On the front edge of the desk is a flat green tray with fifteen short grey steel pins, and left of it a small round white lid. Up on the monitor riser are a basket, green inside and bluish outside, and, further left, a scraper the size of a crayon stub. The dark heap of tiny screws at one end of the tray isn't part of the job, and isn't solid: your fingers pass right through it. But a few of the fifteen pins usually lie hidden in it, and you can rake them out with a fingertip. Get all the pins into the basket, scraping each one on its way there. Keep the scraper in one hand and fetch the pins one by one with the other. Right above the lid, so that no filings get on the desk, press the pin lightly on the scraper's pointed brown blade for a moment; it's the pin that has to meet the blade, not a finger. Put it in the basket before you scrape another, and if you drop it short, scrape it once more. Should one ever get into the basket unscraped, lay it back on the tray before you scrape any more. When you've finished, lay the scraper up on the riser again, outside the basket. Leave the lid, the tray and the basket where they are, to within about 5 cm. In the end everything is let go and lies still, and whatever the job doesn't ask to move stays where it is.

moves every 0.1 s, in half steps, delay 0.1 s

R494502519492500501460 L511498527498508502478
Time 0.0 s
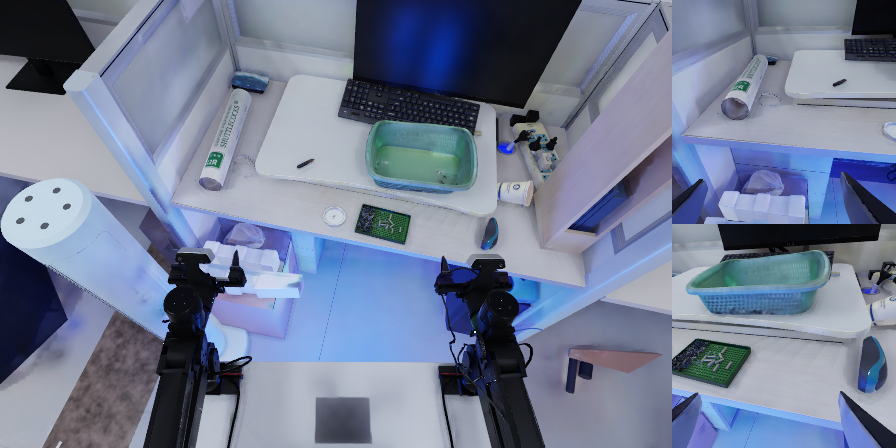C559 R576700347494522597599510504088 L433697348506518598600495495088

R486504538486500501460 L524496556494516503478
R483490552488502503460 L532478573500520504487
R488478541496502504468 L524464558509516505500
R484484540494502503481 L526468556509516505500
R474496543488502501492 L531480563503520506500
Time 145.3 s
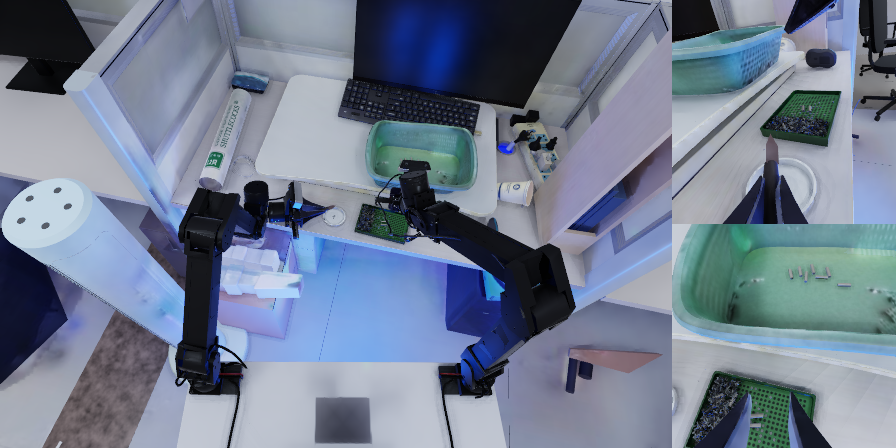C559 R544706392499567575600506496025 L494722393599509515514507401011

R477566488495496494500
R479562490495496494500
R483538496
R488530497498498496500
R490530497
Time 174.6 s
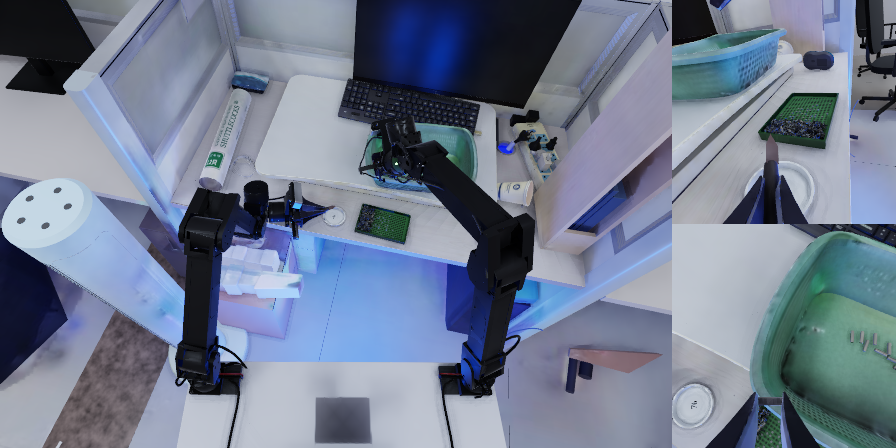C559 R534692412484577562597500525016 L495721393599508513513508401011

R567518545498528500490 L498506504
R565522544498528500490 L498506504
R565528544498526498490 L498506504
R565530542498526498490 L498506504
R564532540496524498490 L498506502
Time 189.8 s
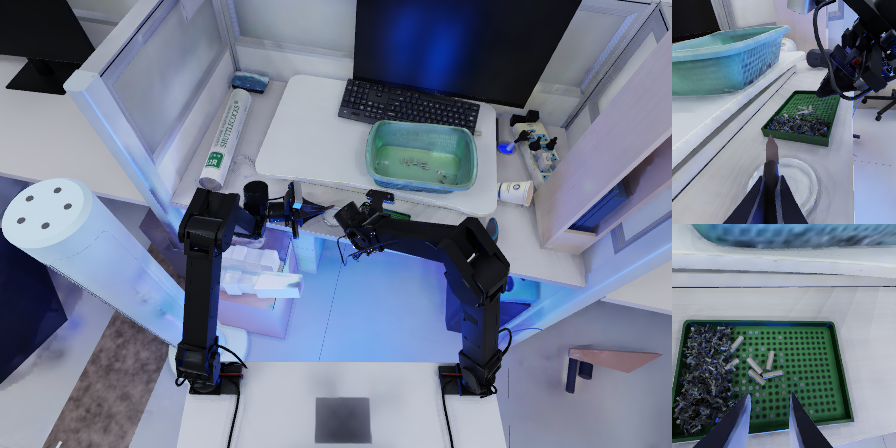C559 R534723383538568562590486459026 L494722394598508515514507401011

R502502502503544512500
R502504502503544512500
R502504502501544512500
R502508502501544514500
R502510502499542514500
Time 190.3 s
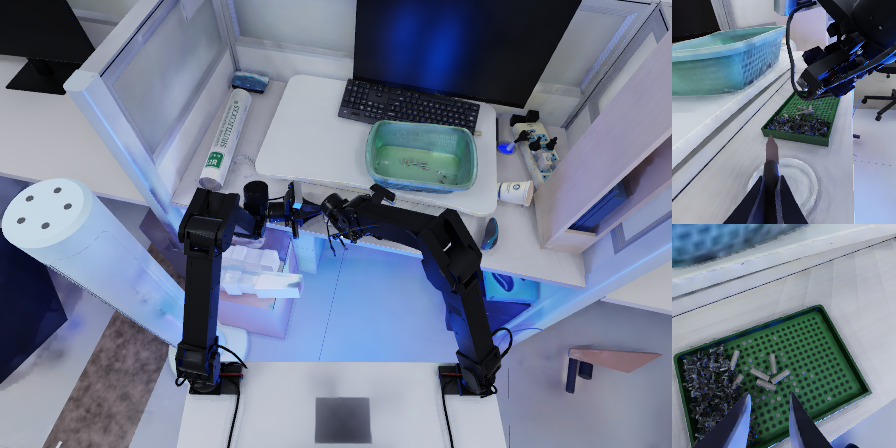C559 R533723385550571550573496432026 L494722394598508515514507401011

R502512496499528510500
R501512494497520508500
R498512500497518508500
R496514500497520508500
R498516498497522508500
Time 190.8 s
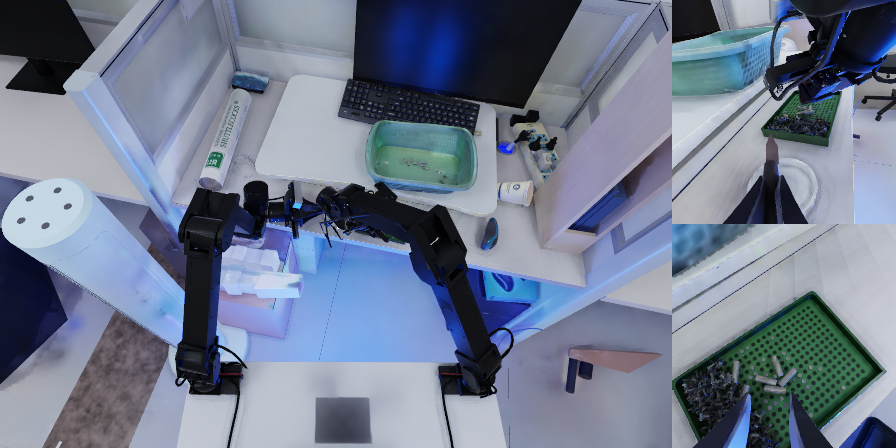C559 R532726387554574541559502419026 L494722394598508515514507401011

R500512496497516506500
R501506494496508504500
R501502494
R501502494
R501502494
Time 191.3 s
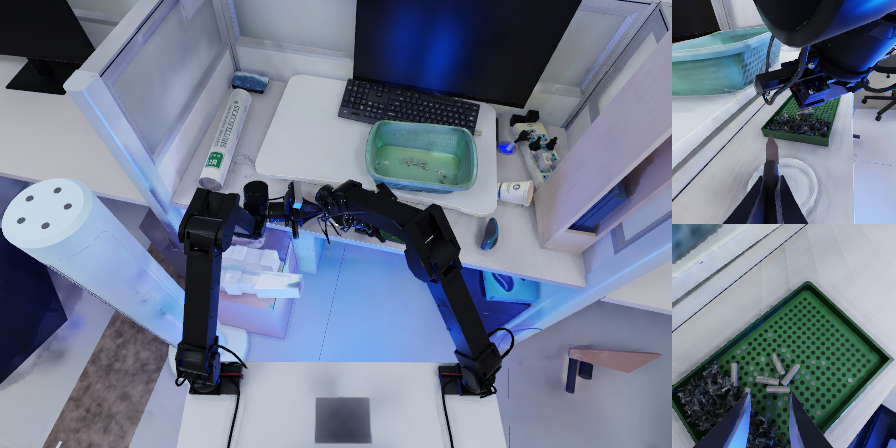C559 R532727387554575537554503416026 L494722394598508515514507401011

R499502494
R499502494
R499500494
R501500494
R501502494
R499502494
R499502494
R499502494
R499502494
R499502494
R502500496
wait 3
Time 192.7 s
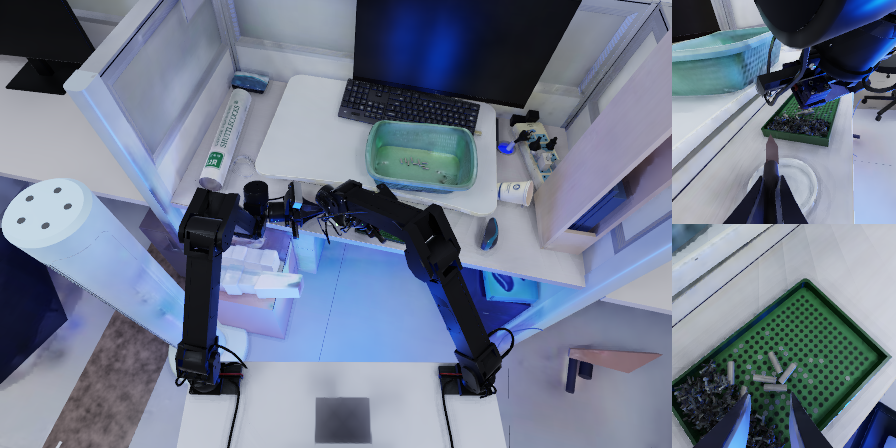C559 R532728387554576536554502416026 L494722394598508515514507401011

R502504500
R504510502498502498500
R506514501
R508518501498502496500
R506516501
R506518503498502496500
R506514503
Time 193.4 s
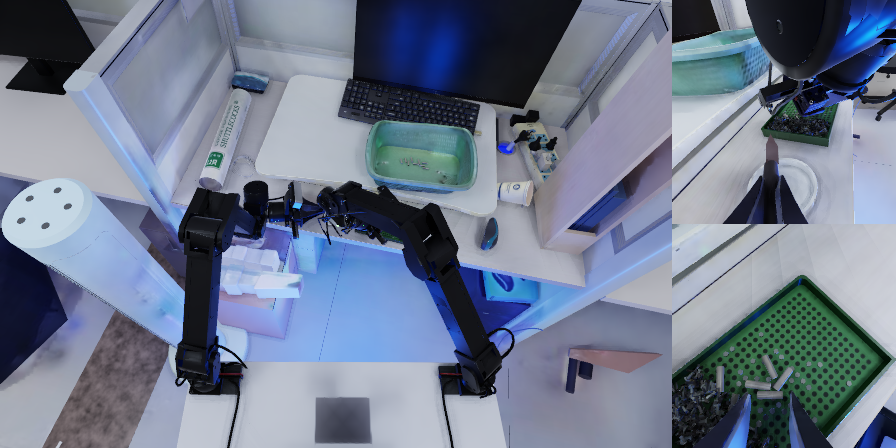C559 R533731387556576534552499415026 L494722394598508515514507401011

R506512501
R504514500498500496500
R500500500500500500500
R500500500
hold
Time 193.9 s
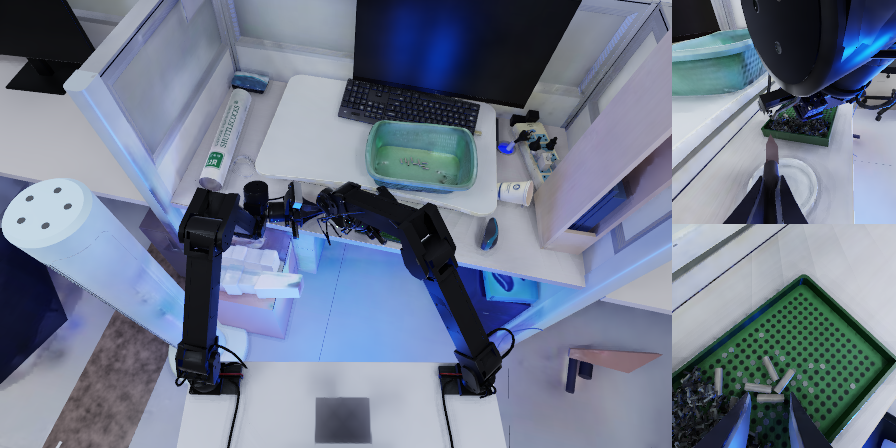C559 R534731387557575534553499415026 L494722394598508515514507401011

hold
R500502500500500500475
R500502500500500500475
R502502498498500500485
R502502498498500500485
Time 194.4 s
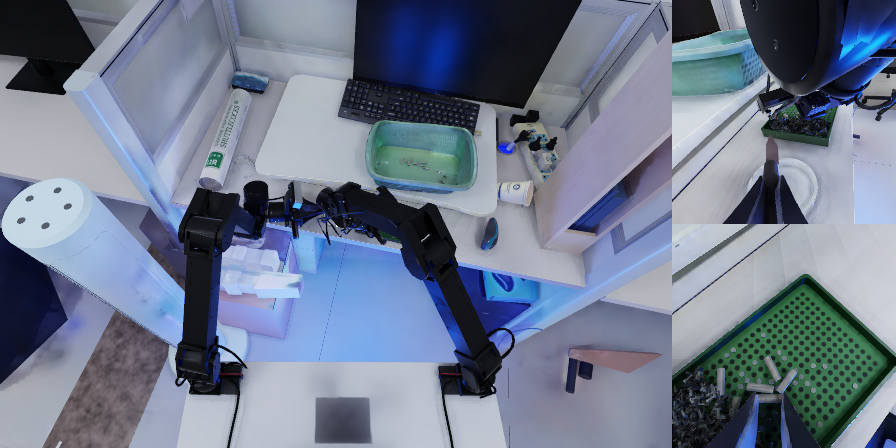C559 R533731387557575534553499415016 L494722394598508515514507401011

R500502498498500500485
R495482494
R493462491496500500490
R491458495494486501490
R486462497494468499490
R480470502492458499490
R477476506492454499490
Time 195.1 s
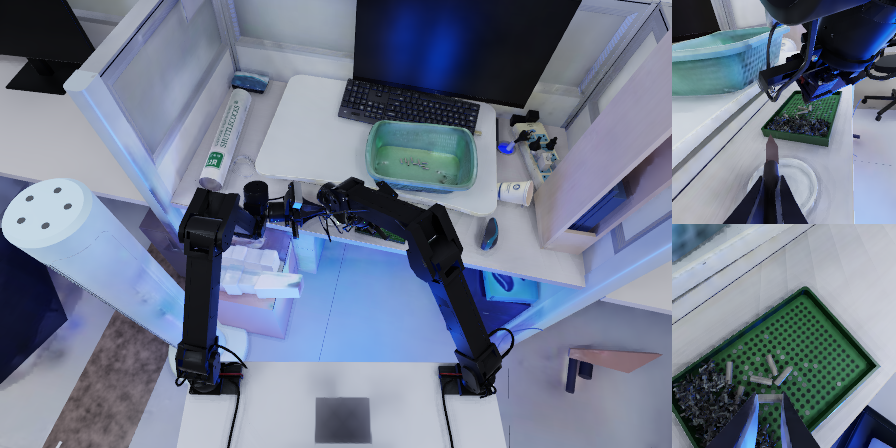C559 R532725386552577537563495423016 L494722394598508515514507401011

R477478506492454499490
R477480508492454499490
R475480507492454499490
R473482507492454501490
R471482509494454503490
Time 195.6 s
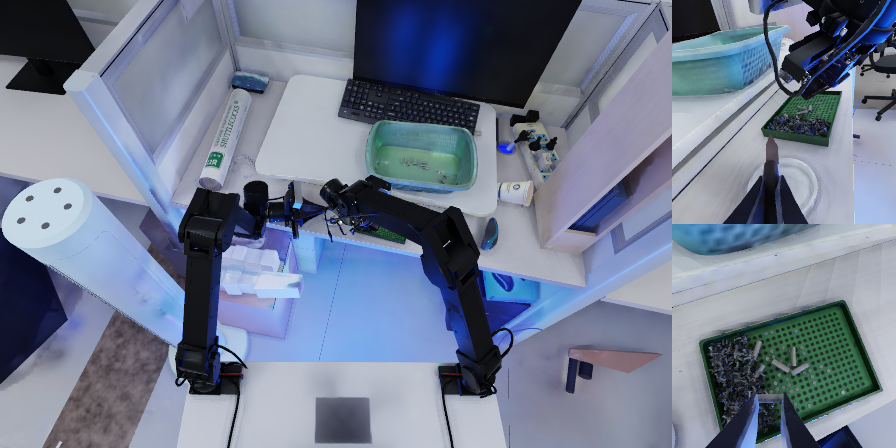C559 R528721387537581546585490449016 L494722394598508515514507401011

R471482509494454503490
R471482509494454503490
R471484509494454503490
R469484509494452503490
R469484511496452504490
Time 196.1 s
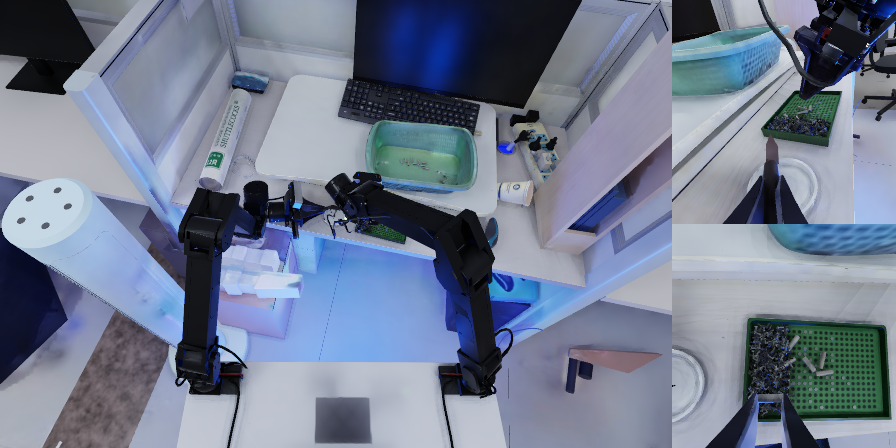C559 R522719388518585550598490482016 L494722394598508515514507401011

R467482509496454504490
R465482510499454506490
R463482510499454506490
R461480510499452506490
R459480510499452506490
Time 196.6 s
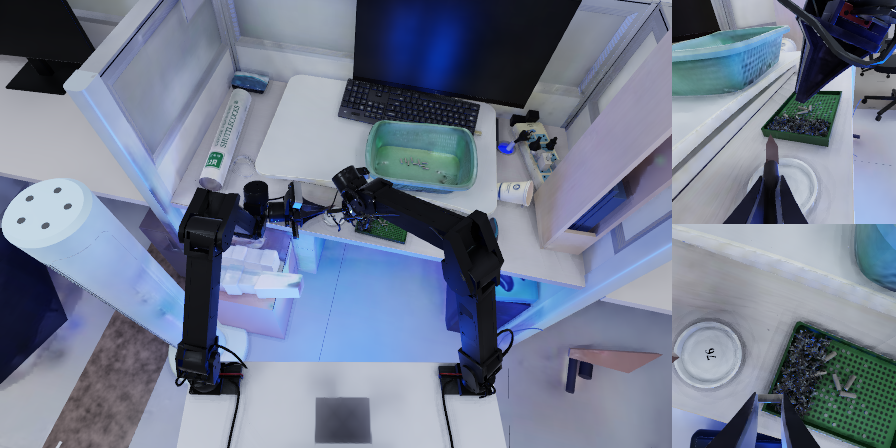C559 R516717389498588548598494517016 L494722394598508515514507401011

R457478512501454508490
R453480513503454508490
R455486513503456506490
R465492510503468506490
R473496509502478504490
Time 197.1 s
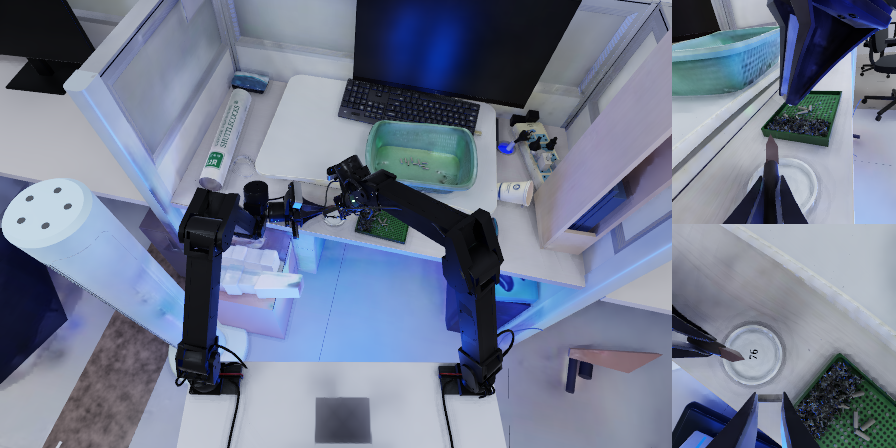C559 R508714391479588543589498546016 L494722394598508515514507401011

R473496511502482504490
R473498509502484504490
R475498507502484504490
R477498506502486504490
R477498506502486504490
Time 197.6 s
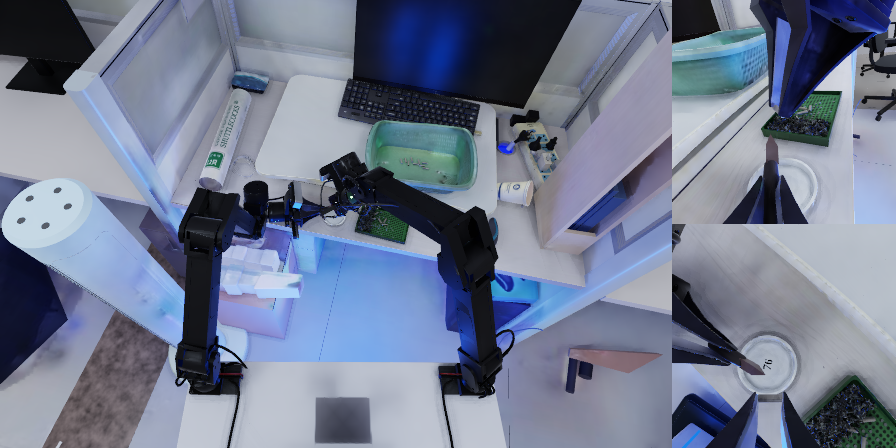C559 R504714392474588541583499556016 L494722394598508515514507401011

R477498506502486504490
R481498506502490504490
R486496503502494502490
R490496503
R490496503
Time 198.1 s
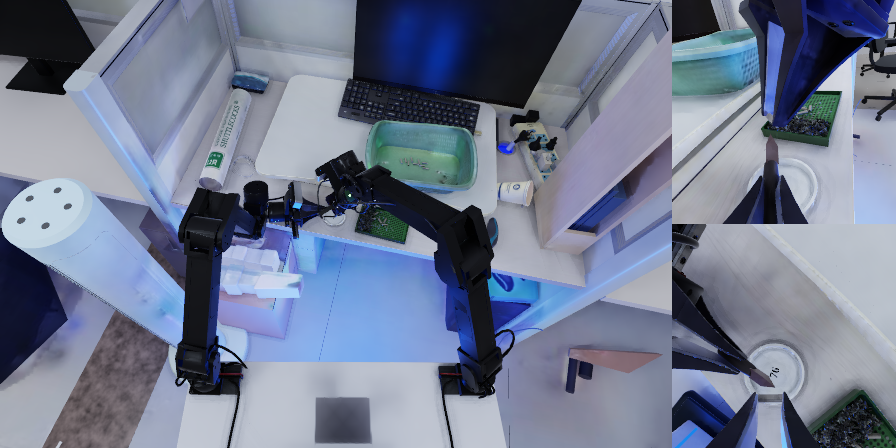C559 R502714393472587540580499560016 L494722394598508515514507401011

R492496503
R492496503
R492496503
R492496503
R492496503
R492496501
R492498501
R492498501
R492496503
R492498503
R494498501
R494498501
R494498501
R494498501
R494498501
R494498501
R494498501
R494498501
R494498501
R494498501
R494498501
R492502505
R489506507
R489508507
R490510505
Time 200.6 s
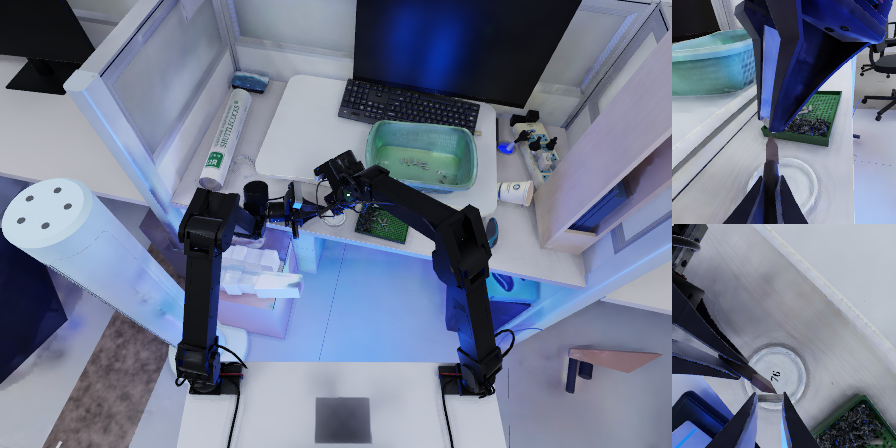C559 R501716393472587539580499560016 L494722394598508515514507401011

R492510503
R494512503
R496512500
R498514498
R500518496
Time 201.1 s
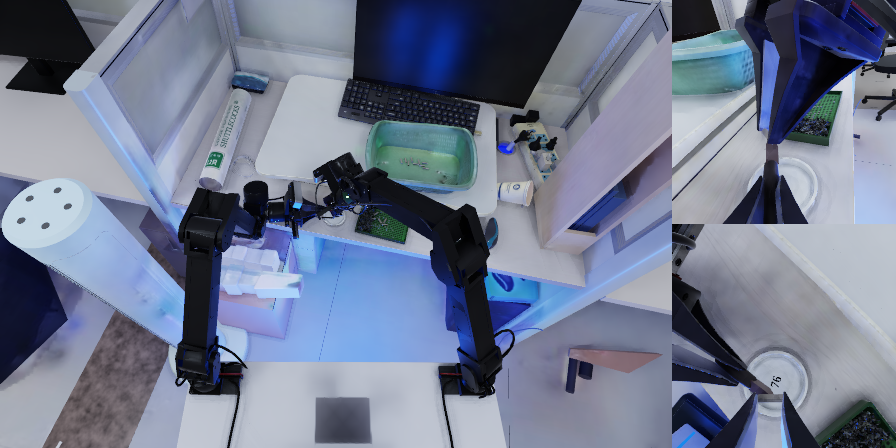C559 R500717394471587541580499560016 L494722394598509516515506401011

R499518494 L502498498
R500500500500500500490 L502492498
R500500500 L502490498
L502490498
L502492496
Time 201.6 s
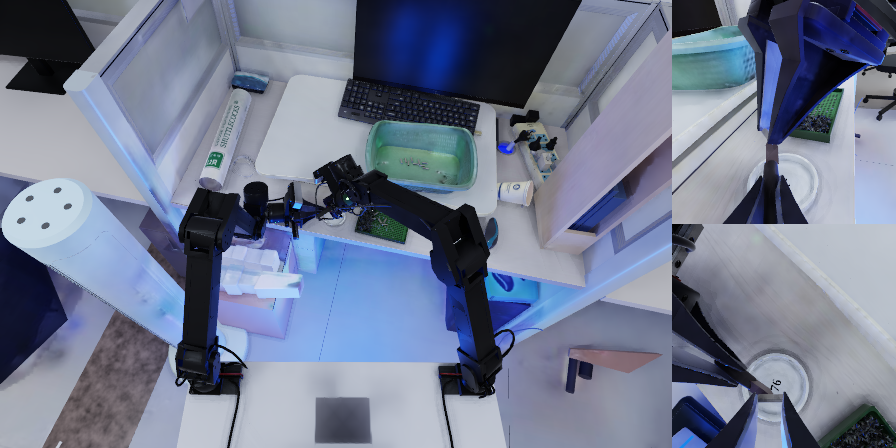C559 R500718394470586541580499560016 L494723394598509516516506401011

L504492496
R500508498 L502494498
R502512498 L502494498
R502510498 L502494496
R502510496 L504492496
R502508496 L504492496
R502508496 L504492496
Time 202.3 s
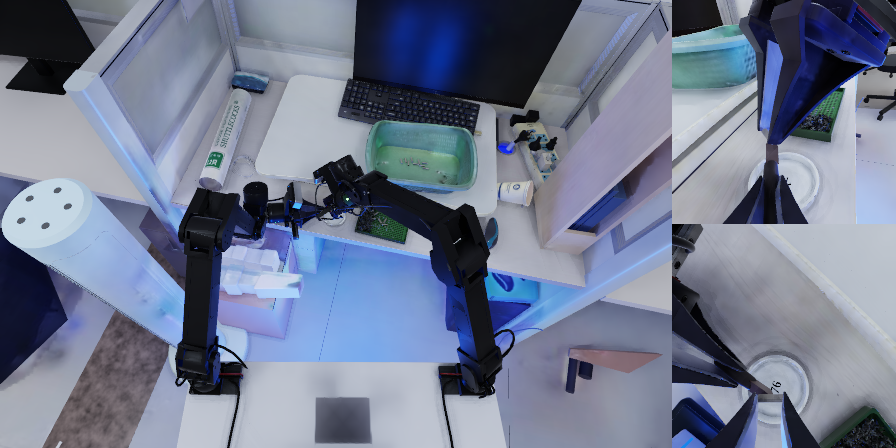C559 R500718394470586542580499560016 L494723394598510517516505401011

R522466504502508502490 L504492496
R543424510504518504490 L504492496
R561394522511526507490 L502494498
R568388539515532511490
R573404547513536511490
R578416550511538509490
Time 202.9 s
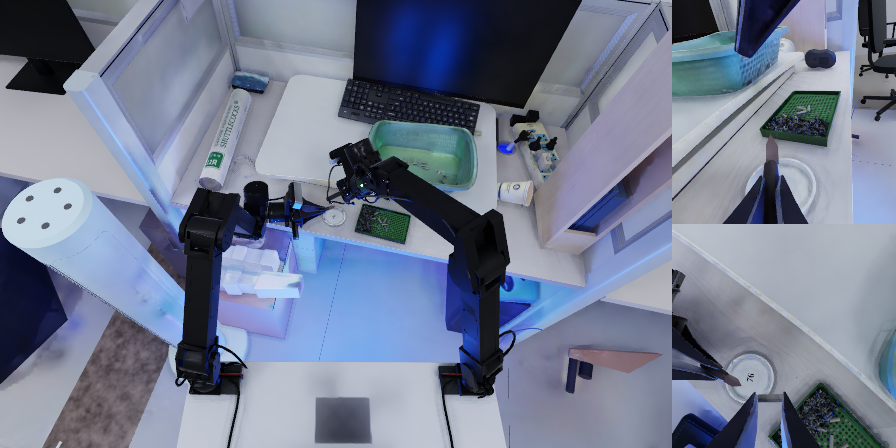C559 R512700400474581552589499545016 L494722393599508514514507401011

R576442551507534505490
R569464549504532504490
R565480548502530504490
R541492530502518502490
R541502530500518502490
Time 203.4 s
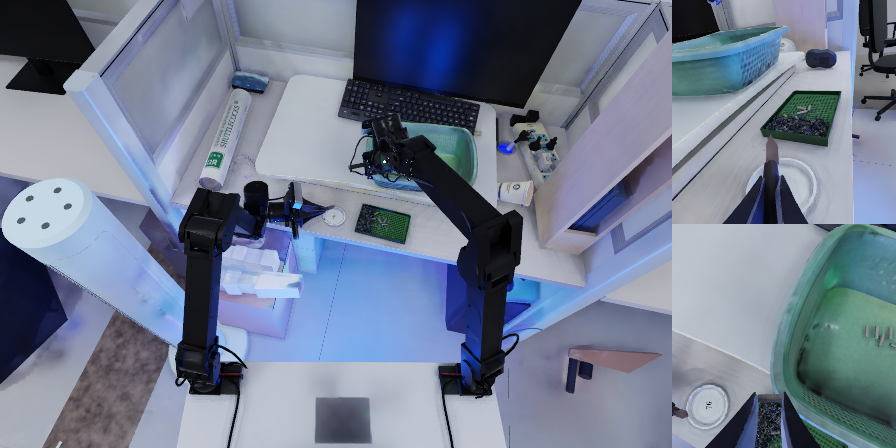C559 R528692411486579559597501523016 L494722393599508515514507401011

R548508537498520502490
R561516548498526500490
R545510532498518500490
R541514528498516500490
R544518534498518500490
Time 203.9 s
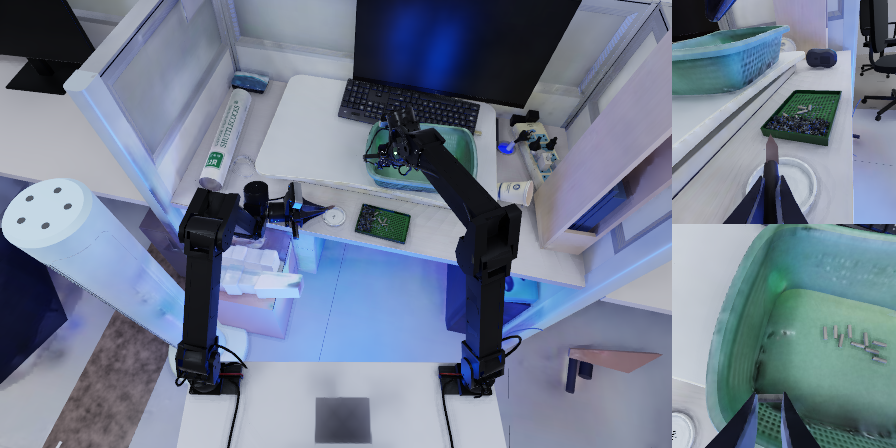C559 R538695418493580559600501510016 L494722393599509515514507401011

R557530542496522500490
R545520530496518500490
R540522522496516498490
R545530524496518498490
R551540525494518499490
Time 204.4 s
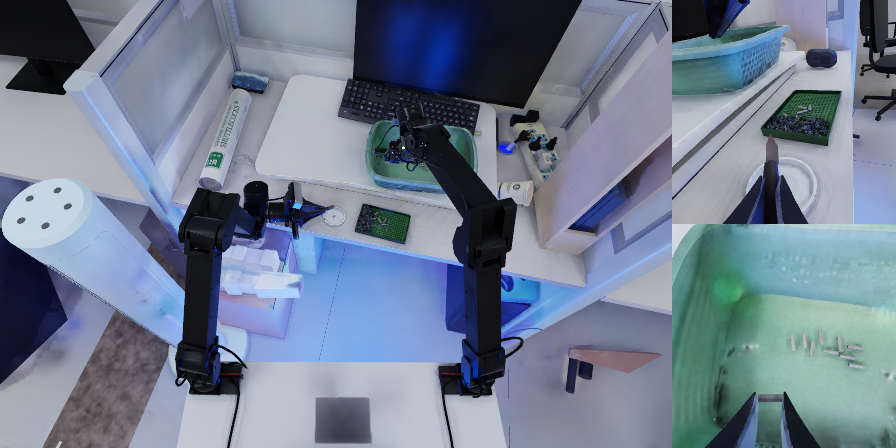C559 R547702424501583556600501497016 L494722393598509515514507401011

R546530519496516498490
R535520512496512498490
R527518507498510498490
R524524504496508498490
R522522504496508498490
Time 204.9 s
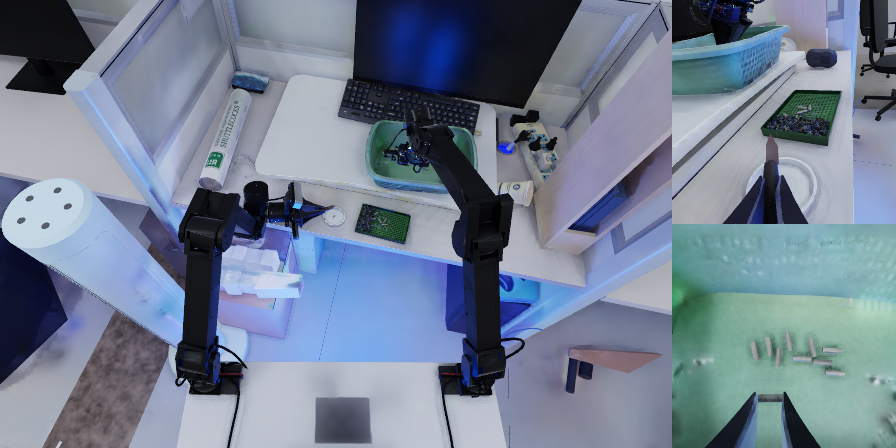C559 R555709427506586551599500488016 L494722393598509515514507401011

R523518506498508498490
R519510504498506498490
R517506504
R517508504500506500490
R517510504
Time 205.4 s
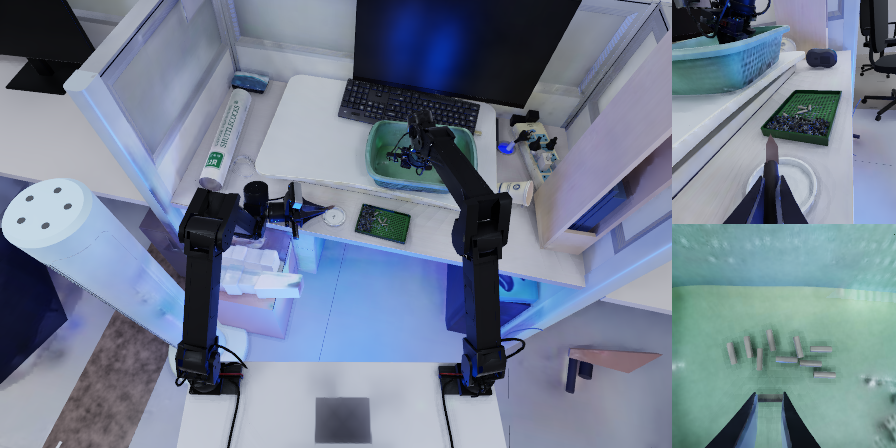C559 R559713427508587548599499485016 L494722393598509515514507401011

R515512505498506498490
R509506505
R506500503
R504496502
R504496504
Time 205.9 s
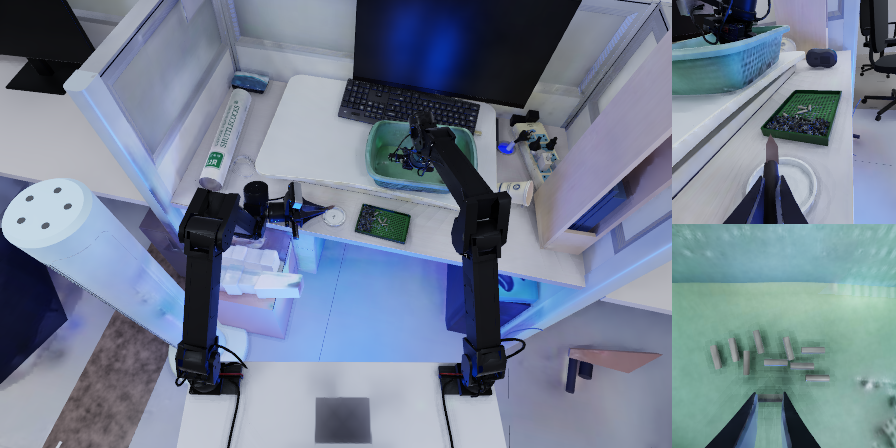C559 R560715427509588546599498484016 L494722393598509515514507401011

R504496504
R504496504
R504496504
R504496504
R504496502
R504496502
R502496502
R502496502
R502496502
R502496502
R502496502
R502496502
R502496502
hold
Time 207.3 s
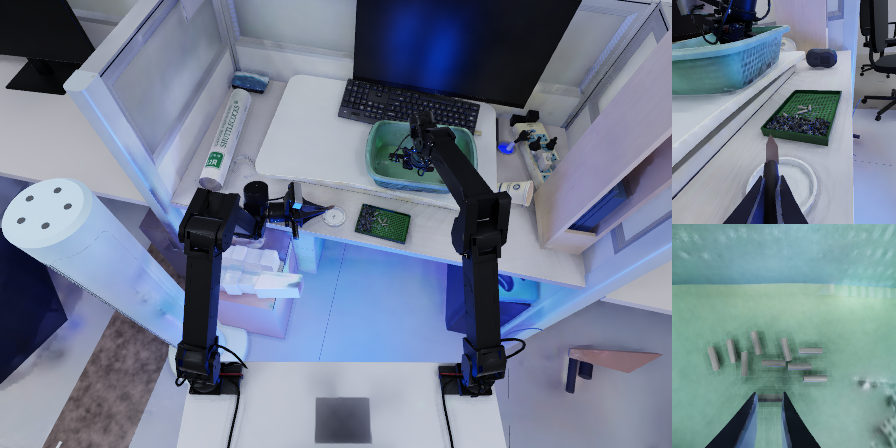C559 R561715427510588546598498483016 L494722393598509515514507401011

hold
R500496502502500502514
R500494502502500502510
R489448489515500505507
R478402478527502509500
R468380459535502512500
R458392440535500512500
